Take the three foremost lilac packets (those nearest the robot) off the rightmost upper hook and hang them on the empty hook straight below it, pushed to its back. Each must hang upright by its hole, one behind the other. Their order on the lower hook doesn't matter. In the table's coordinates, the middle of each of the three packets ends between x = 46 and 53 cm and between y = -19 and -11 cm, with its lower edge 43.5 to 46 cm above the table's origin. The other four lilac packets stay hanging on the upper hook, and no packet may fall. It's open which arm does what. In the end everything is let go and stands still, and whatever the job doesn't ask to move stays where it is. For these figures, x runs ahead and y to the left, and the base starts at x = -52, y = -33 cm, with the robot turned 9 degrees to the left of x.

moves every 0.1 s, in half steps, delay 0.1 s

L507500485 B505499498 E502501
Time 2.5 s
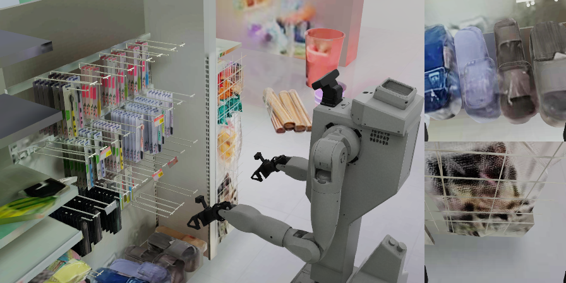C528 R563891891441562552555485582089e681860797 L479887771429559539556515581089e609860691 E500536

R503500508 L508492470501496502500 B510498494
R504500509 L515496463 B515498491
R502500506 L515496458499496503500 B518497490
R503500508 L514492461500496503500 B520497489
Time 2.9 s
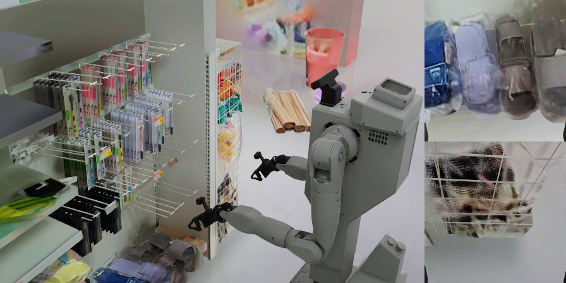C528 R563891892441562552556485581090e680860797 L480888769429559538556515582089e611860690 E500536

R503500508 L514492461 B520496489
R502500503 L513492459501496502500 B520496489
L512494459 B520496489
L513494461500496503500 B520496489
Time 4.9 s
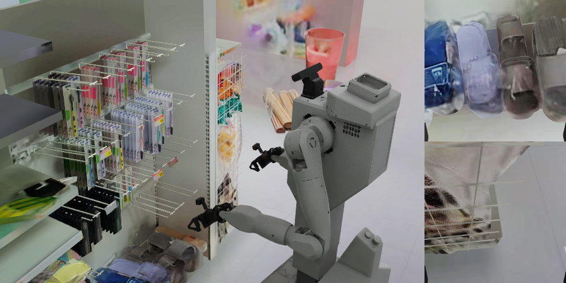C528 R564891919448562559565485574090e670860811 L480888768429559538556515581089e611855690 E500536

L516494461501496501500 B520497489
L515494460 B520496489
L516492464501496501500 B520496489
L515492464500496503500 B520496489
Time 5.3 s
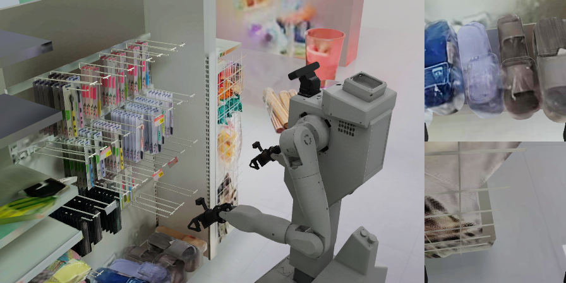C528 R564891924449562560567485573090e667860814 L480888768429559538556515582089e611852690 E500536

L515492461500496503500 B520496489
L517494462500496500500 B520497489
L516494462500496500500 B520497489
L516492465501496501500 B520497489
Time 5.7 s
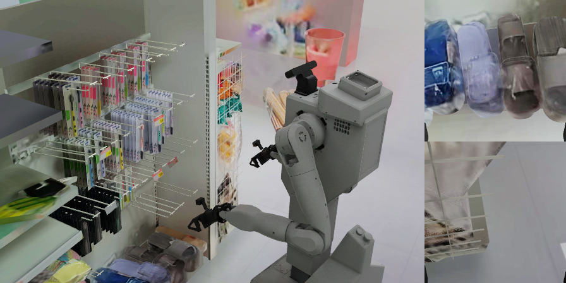C528 R565891929450562561568485571090e666860817 L480888768429559537556515582089e611850691 E500536

L516492465 B521497489
L517494463501496501500 B521496489
L515494462 B521496489
L517492463500496503500 B520496489
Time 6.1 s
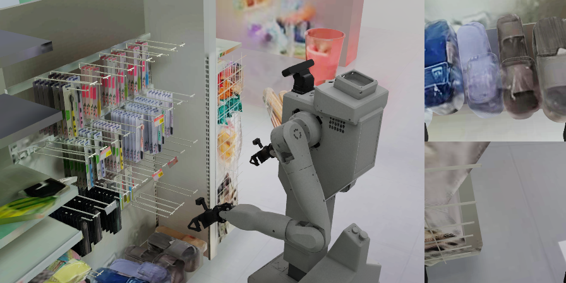C528 R566891935452562562570485570090e664860819 L480888768429559538556515582089e612846692 E500536

L516492463500496503500 B520497490
L516494463501496501500 B520497489
L515494461500496500500 B520497489
L514492461500496500500 B520497489
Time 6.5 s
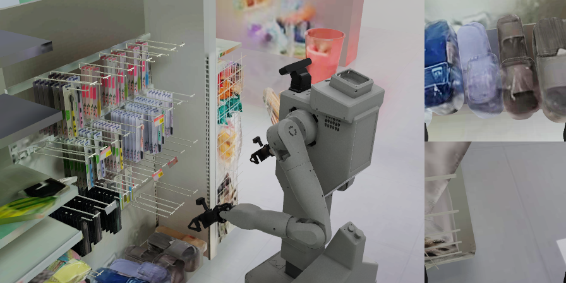C528 R566891940453562563572485568090e662860823 L480888768429559537555515582089e612843693 E500536

L516490465501496501500 B520497489
L517492464 B520496489
L512494478 B516497493
L504494490 B511498496
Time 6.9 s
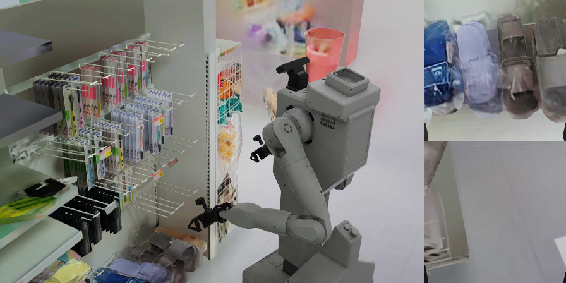C528 R567891945455562564573485566090e660860825 L480888768429560538556515582089e612840694 E500536

L497492500 B506499498
L497490503
L497490503
L497490503
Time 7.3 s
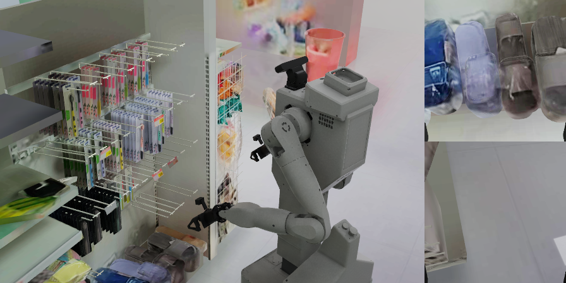C528 R567891947455562565574485566090e660860827 L480889769429560538556515581089e611839695 E500536

L497492500
L497496500
hold
L504488520505500507484
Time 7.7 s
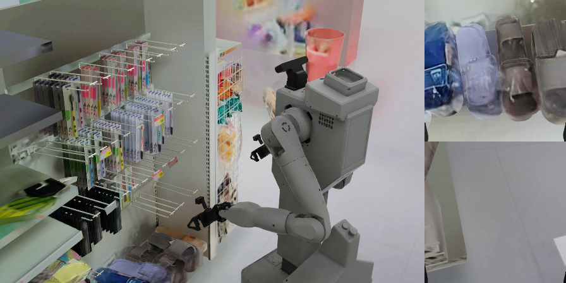C528 R567891947455562565574485566090e660860827 L479888769429559538556515582089e612839696 E500536

L508480539509500514484
L517464568518500522492
L524456591524502527500
L527446606528502532500e510508525
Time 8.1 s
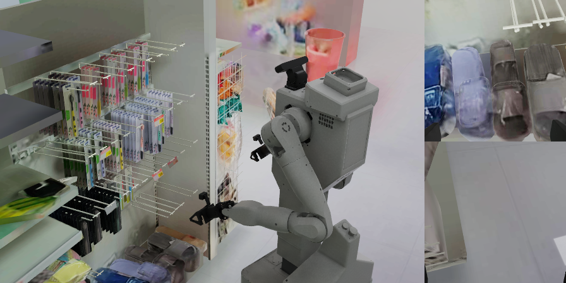C528 R567891947455562565574485566090e660860827 L481882779423546544555514582072e615840699 E500536

L525442610529500534500e494512519
L526440613529502536500
L523442611528502538500
L521442612529502536500e462532534
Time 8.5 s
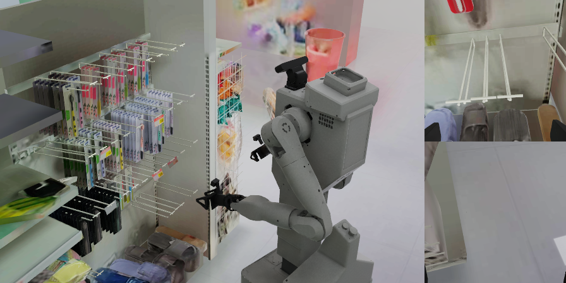C528 R567891947455562565574485566090e660860827 L488869802416515552554509584072e615842705 E500536

L523444613531502535500e447538533
L525442617528506535500
L517442605528502535500
L516450594525500530500e442536553
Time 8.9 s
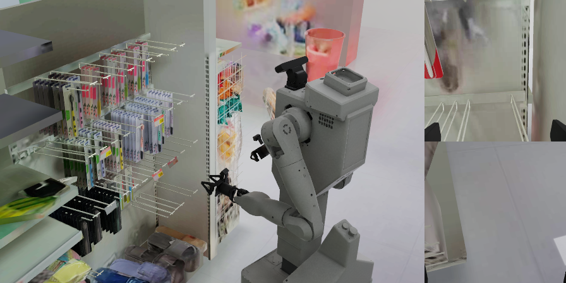C528 R567891947455562565574485566090e660860827 L493857824417482553553505584072e608849714 E500536

L518460588521502524500e438532544
L510464570516504522500
L494470546513498519500
L488470540509500514500e447520528
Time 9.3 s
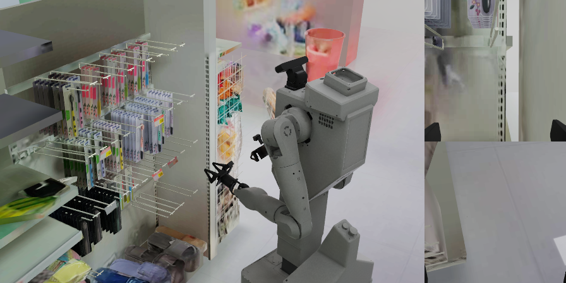C528 R568891947455562565574485566090e660860827 L497849840422461550554501584072e600855724 E500536

L478470540508500509500e439518521
L475472529505502507500
L467478513
L476488509
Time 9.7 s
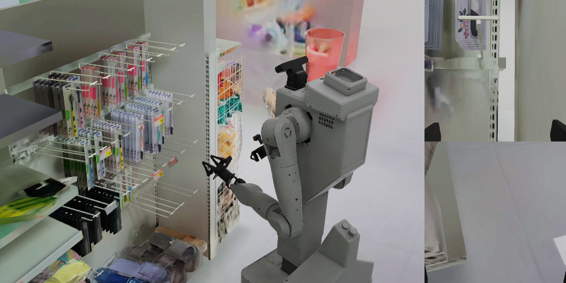C528 R568891947455562565574485566090e660860827 L494842848425454548554500584072e591858729 E500536

L485496508e470504495
L488500505e470504492
L489498504
L493500502
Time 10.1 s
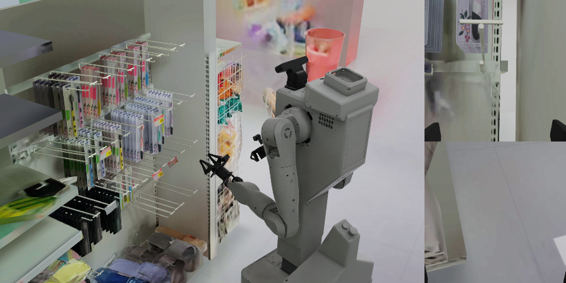C528 R568891947455562565574485566090e660860827 L491841849425453548554500584072e587858730 E500536

L496504499
L497504497
L498504499
L498504499
L498504499
hold
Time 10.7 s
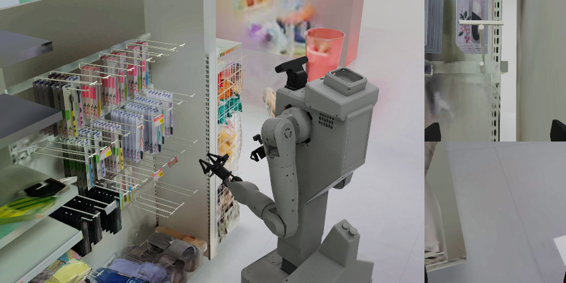C528 R568891947455562565574485566090e660860827 L490841849425454548554500584072e587858730 E500536

L497480497
L495458496
L497416495
L495390493
L492372491
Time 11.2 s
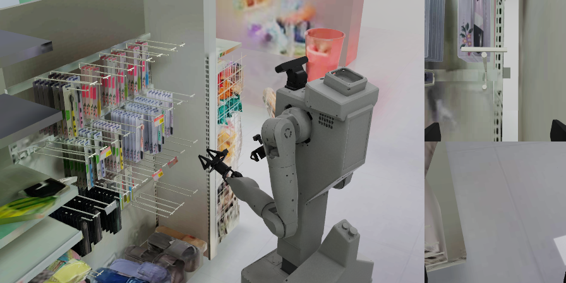C528 R568891947455562565574485566090e660860827 L489831849424455548553500585072e586858730 E500536

L491366489500500500500
L492362491
L492356491
L491362492e462508531
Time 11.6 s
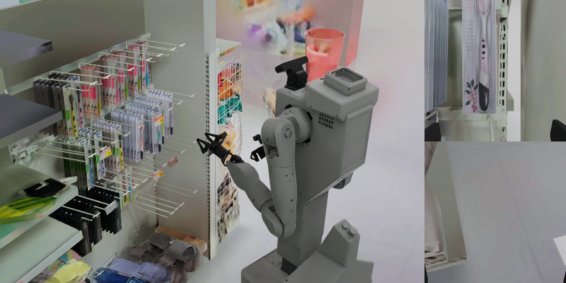C528 R568891947455562565574485566090e660860827 L487807847424457548553501585072e584859731 E500536

L491370492e457508537
L495388493
L495406493
L497434497
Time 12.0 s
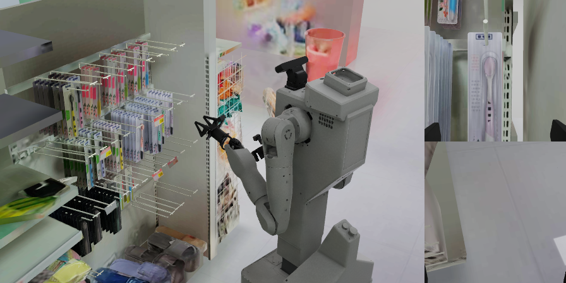C528 R568891947455562565574485566090e660860827 L486783845424456548553500585072e577860738 E500536

L498454499
L500478500
L500490500
L501496498
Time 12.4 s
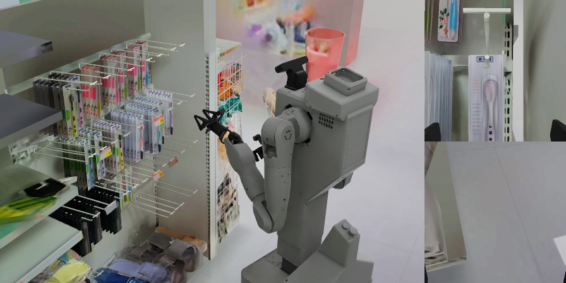C528 R568891947455562565574485566090e660860827 L485777845424455548553500585072e573861742 E500536

hold
hold
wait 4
L481506510
L463512518
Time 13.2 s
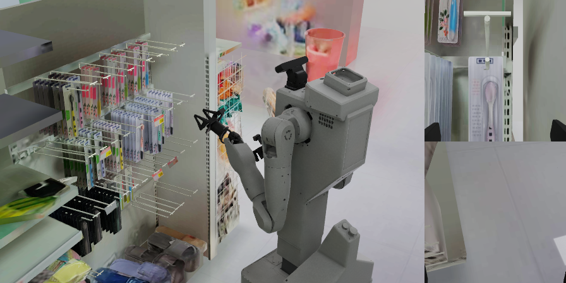C528 R568891947455562565574485566090e660860827 L485776845425455548554500584072e573861742 E500536

L431518530
L413520541
L401510552
L400500559
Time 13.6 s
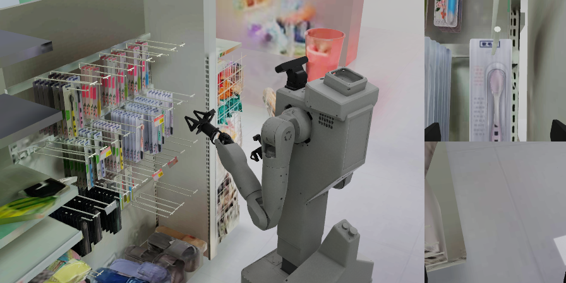C528 R568891947455562565574485566090e660860827 L471781851424456548553500585072e566860749 E500536

L407492554500502503500
L415490548
L433492537
L450494530
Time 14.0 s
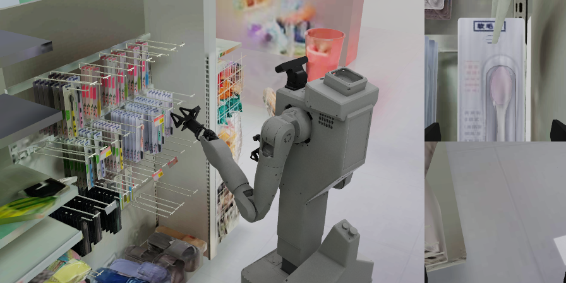C528 R568891947455562565574485566090e660860827 L453780861424456548554500584072e553858760 E500536

L467496519
L478496513
L489498506
L495498503
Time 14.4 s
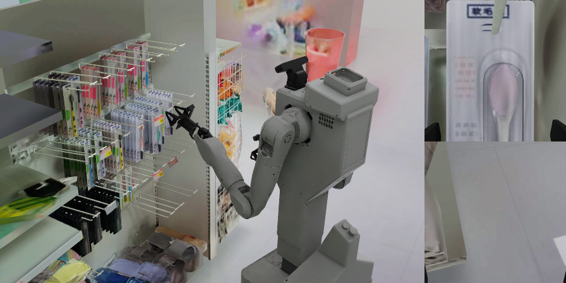C528 R568891947455562565574485566090e660860827 L447781865424456549554500584072e549857764 E500536

hold
hold
hold
L498498499500500500475
L498500499500500500475
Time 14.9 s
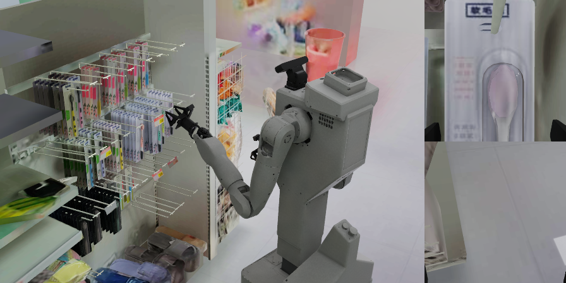C528 R568891947455562565574485566090e660860827 L447780865425456549554500584067e548857764 E500536

L500500500500500500486
L500500500500500500492
L500500500500500500492
L500500500500500500492
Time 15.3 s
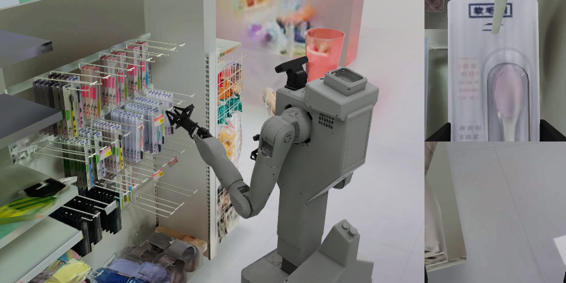C528 R568891947455562565574485566090e660860827 L447780865425456549554500584056e548857764 E500536

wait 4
L521498494
L540498490
L562500472
L576506463
L583506454
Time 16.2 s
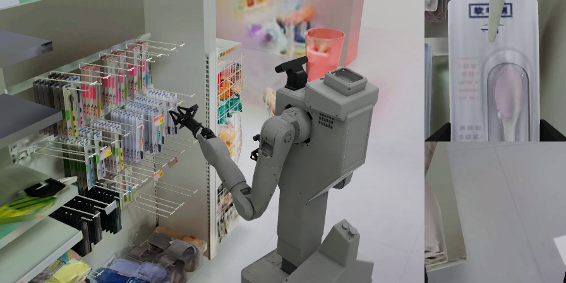C528 R568891947455562565574485566090e660860827 L454779862425455549554501584056e552858760 E500536

L582506452
L582506452
L580506451
L574508456
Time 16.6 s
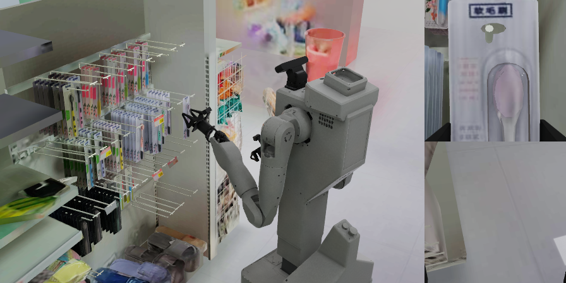C528 R568891947455562565574485566090e660860827 L471779853425455549555501584056e563860750 E500536

L568508459
L553528467
L544544474
L525568487
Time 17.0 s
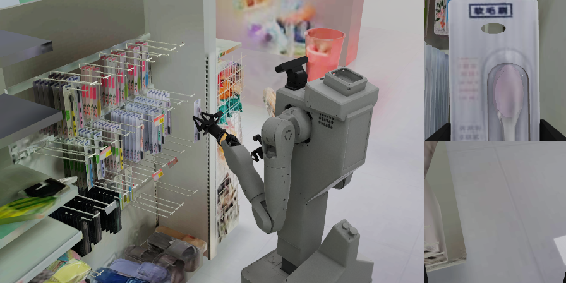C528 R568891947455562565574485566090e660860827 L483781846425455549555500584056e573861740 E500536

L511582496
L502612504
L502630504
L503648508
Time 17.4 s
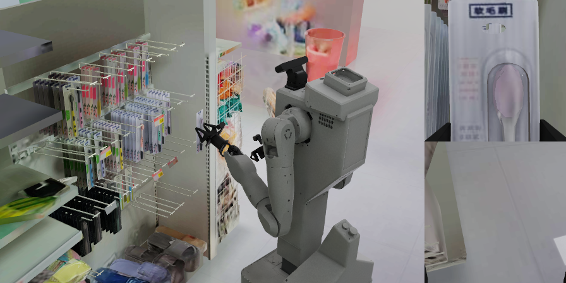C528 R568891947455562565574485566090e660860827 L485797845425454548554499584056e580860733 E500536

L503650508
L505644507
L505638507
L503620505
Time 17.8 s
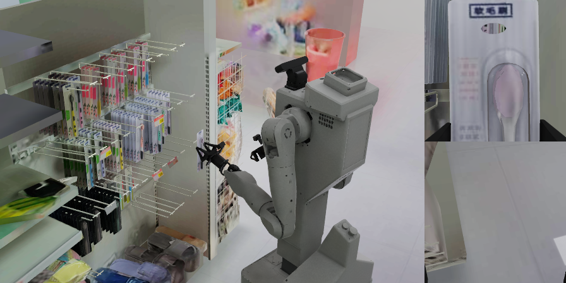C528 R568891947455562565574485566090e660860827 L486826847425455548554499584056e583859728 E500536

L503604505
L499580507
L495562509
L476532519
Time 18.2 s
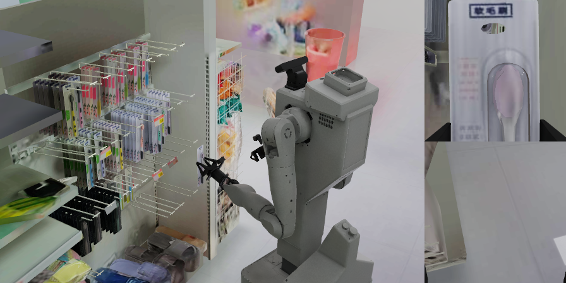C528 R568891947455562565574485566090e660860827 L486846847425456549554501584056e583859729 E500536

L462510525
L461490527
L467482522
L477486514
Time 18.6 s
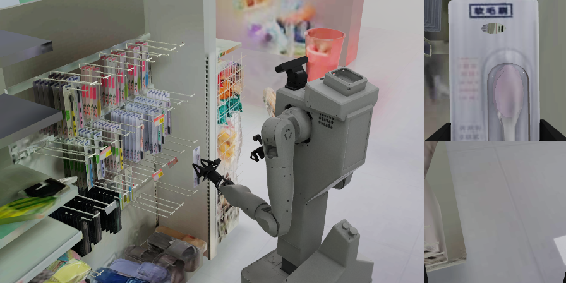C528 R568891947455562565574485566090e660860827 L480848852425456549554500584056e579860734 E500536

L485490511
L489496506
L490498505
L495500503
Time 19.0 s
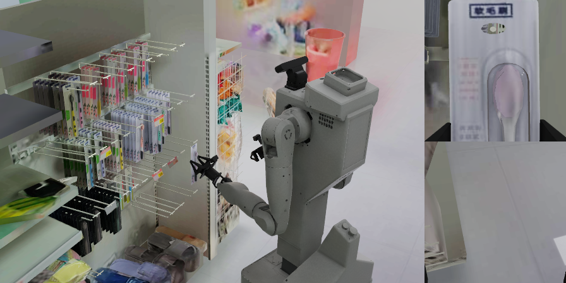C528 R568891947455562565574485566090e660860827 L477846854425455548554499584056e576860736 E500536

hold
hold
hold
L495498503
L486494507
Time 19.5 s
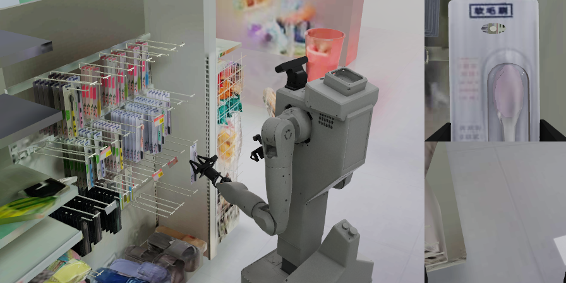C528 R568891947455562565574485566090e660860827 L476846854425455548554500584056e576860737 E500536

L484490510
L485488508
L488494508
L486498507
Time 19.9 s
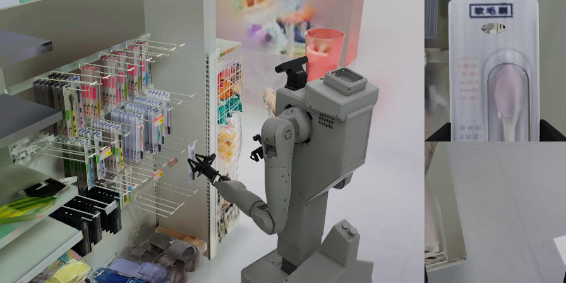C528 R568891947455562565574485566090e660860827 L474844856425455548554500584056e574861739 E500536

L483500507
L482498508
L486498509
L489498506
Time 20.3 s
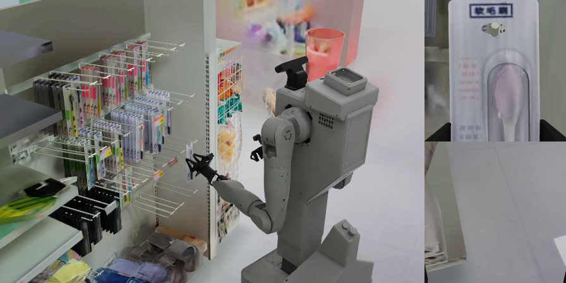C528 R568891947455562565574485566090e660860827 L471845857425456548554500584056e572861740 E500536

L495498503
hold
hold
hold
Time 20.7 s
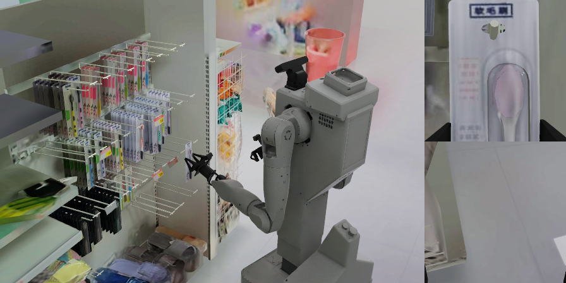C528 R568891947455562565574485566090e660860827 L470845858425455548554500584056e571861742 E500536

L482500508
L467500516
L441498528
L426494539
L418494545
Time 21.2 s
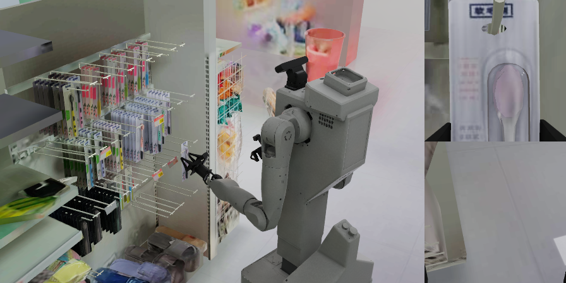C528 R568891947455562565574485566090e660860827 L463845862425456549554500584056e566860746 E500536

L417494546
L417494546
L415496545
L415496545
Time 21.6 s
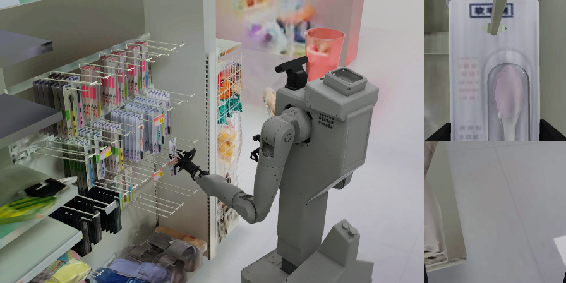C528 R568891947455562565574485566090e660860827 L446845871425456549554500584056e553858758 E500536

L417494546
L421494545
L426494542
L441496531
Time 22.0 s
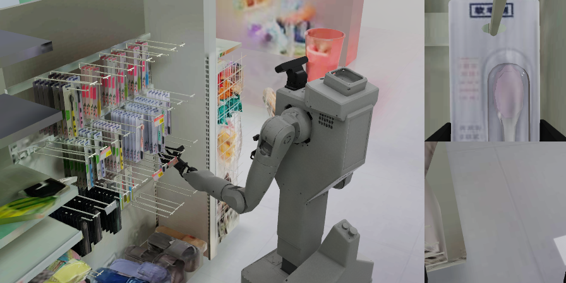C528 R568891947455562565574485566090e660860827 L431845879425456549554500584056e542854770 E500536

L455496524
L470496516
L479502511
L490502505502500501519
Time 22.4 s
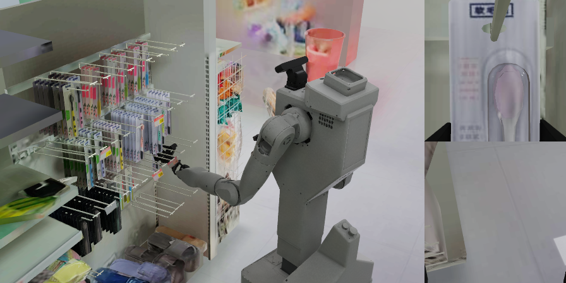C528 R568891947455562565574485566090e660860827 L422845884425456548554500584056e535849778 E500536

L496502502500500500519
L500498500500500500513
hold
hold
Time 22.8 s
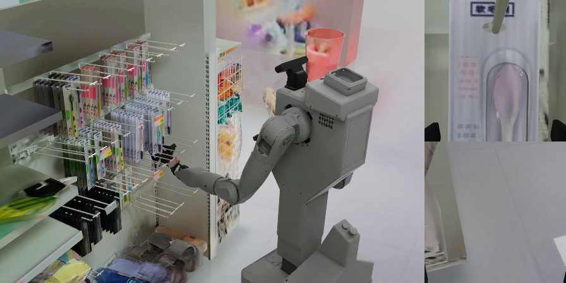C528 R568891947455562565574485566090e660860827 L421846884425456548554500584073e534849778 E500536

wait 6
L518506489
L537510479
L571516461
L597522447
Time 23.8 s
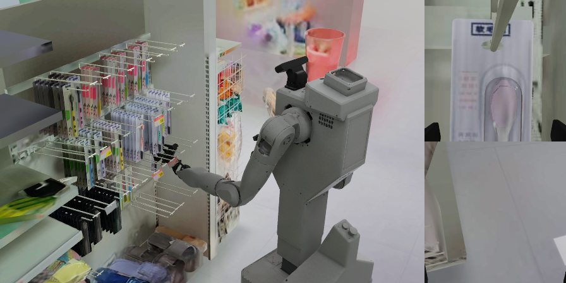C528 R567891947455562565574485566090e660860827 L425844882425454548554500584073e537851775 E500536

L619522434
L622518434
L592512453e571524434
L595508453e574520434
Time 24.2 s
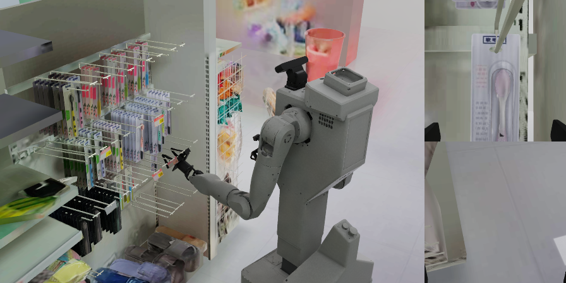C528 R568891947455562565574485566090e660860827 L443846871425455548554501584073e550858760 E500536

L566506467
L578504462
L556508472
L575504460
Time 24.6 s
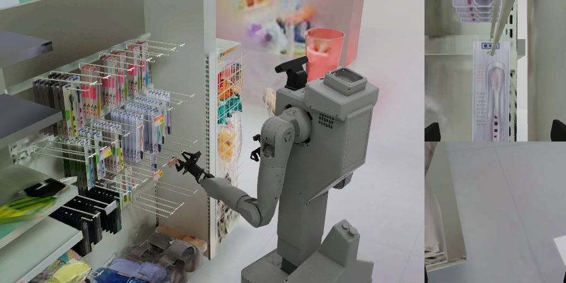C528 R568891947455562565574485566090e660860827 L456846863425455549554501584073e561860749 E500536

L595510453
L603496447
L599498451
L572468457
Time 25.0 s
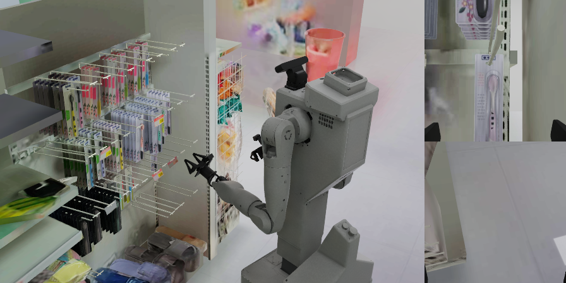C528 R568891947455562565574485566090e660860827 L474845855425455549554501584073e573860738 E500536

L556440464
L528410477
L512400486
L501384490
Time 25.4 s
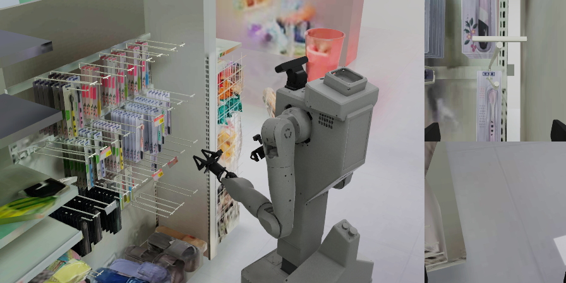C528 R568891947455562565574485566090e660860827 L483833849425456549554501584073e581859730 E500536

L496370489
L495362490
L495360493
L492374493
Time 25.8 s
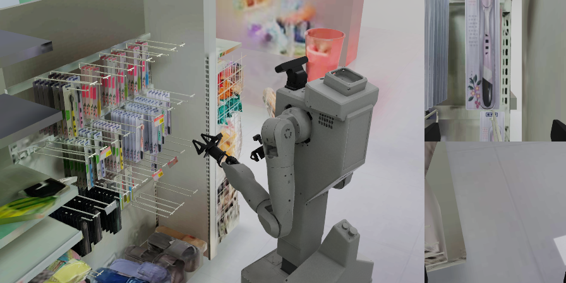C528 R568891947455562565574485566090e660860827 L482808847424457549554501584073e579859732 E500536

L491386495
L475404507
L460412518
L437440532
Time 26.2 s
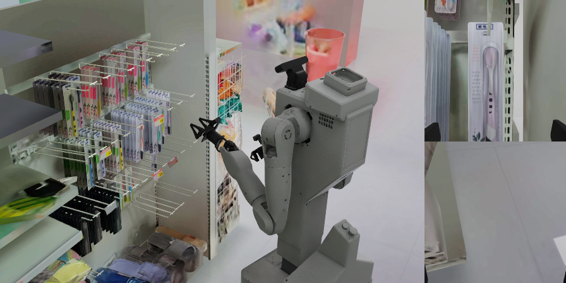C528 R568891947455562565574485566090e660860827 L479787847425456549554500584073e572860739 E500536

L423460542
L407486554
L402494557
L407492554
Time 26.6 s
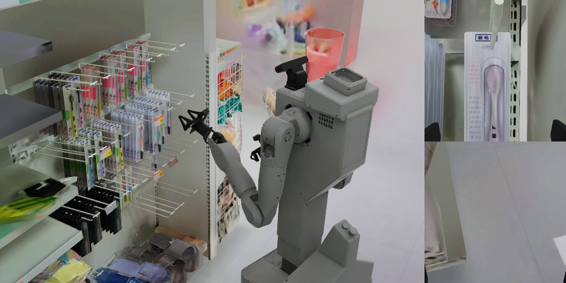C528 R568891947455562565574485566090e660860827 L463782856424456549554500584073e560860753 E500536

L415492551
L435494541
L448494532
L467496519
